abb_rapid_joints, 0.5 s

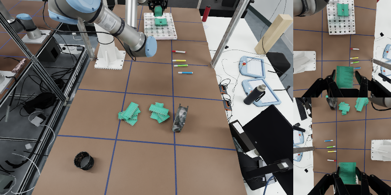R joints 39 -17 107 -137 111 152, 432 15 454, 12 5 -99, -99 1 -12, 60. L joints -47 -151 -122 -40 -117 -149, 433 107 462, 14 -6 -99, 99 -1 14, 72. Camera 419 -1140 1004, -3 57 -82, 100 7 1
T_ROB_R: MoveAbsJ [38.9,-17.2,106.9,-136.5,111.1,151.8], vmax, fine, tool0;
T_ROB_R: g_MoveTo 59.5;
T_ROB_L: MoveAbsJ [-47.5,-151.3,-121.6,-40.3,-117.1,-149.1], vmax, fine, tool0;
T_ROB_L: g_MoveTo 72.4;

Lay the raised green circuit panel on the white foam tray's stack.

T_ROB_R: g_MoveTo 26.6;
T_ROB_L: MoveAbsJ [-46.7,-150.6,-121.7,-42.1,-116.2,-151.2], vmax, fine, tool0;
T_ROB_L: g_MoveTo 72.2;
